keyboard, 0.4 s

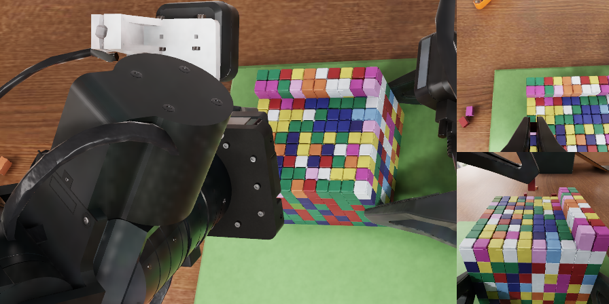R -151 670 336, -98 14 17, 17 0 99, 81. L -229 609 342, 14 68 72, 98 0 -20, 6. Camera 698, -33 83 44, 93 37 0

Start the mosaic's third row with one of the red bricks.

R> x2 L> x3
